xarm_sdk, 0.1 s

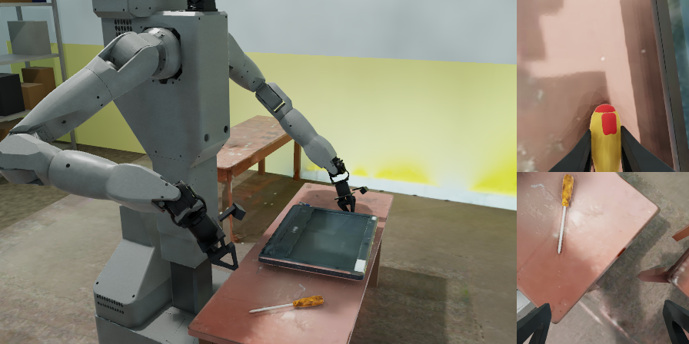R 427 -410 287, 36 41 -84, 75 -66 0, 89. L 466 533 20, 43 -18 -88, 1 -98 21, 23. Base. Camera 980 -1289 893, -44 83 -34, 88 47 0
right.set_servo_cartesian([426.6, -410.3, 286.7, 179.9, -32.8, 48.8])
right.set_gripper_position(842)
left.set_servo_cartesian([466.1, 532.7, 19.7, 166.9, -25.0, 6.4])
left.set_gripper_position(213)
base.move(0.0, 0.0, 0.0)

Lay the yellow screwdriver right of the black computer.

right.set_servo_cartesian([426.6, -410.4, 286.8, 179.8, -32.7, 48.9])
right.set_gripper_position(841)
left.set_servo_cartesian([461.1, 529.9, 27.2, 166.5, -24.4, 6.4])
left.set_gripper_position(0)
